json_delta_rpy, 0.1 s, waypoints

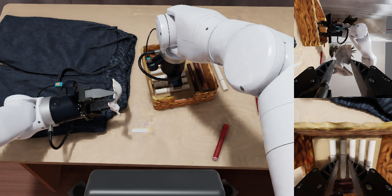R 526 -57 24, 7 2 -100, 98 18 7, 22. L 388 93 155, 14 -98 13, -2 13 99, 38. Camera 8 3 851, 48 1 -88, 0 -100 -1

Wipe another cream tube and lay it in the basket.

{"right": {"position": {"x": -1.3, "y": -0.3, "z": 21.0}, "rotation": {"roll": 0.3, "pitch": -0.3, "yaw": 0.2}}, "left": {"position": {"x": 0.0, "y": 0.0, "z": 0.2}, "rotation": {"roll": 0.0, "pitch": -0.1, "yaw": 0.1}, "grip": 0.00}}
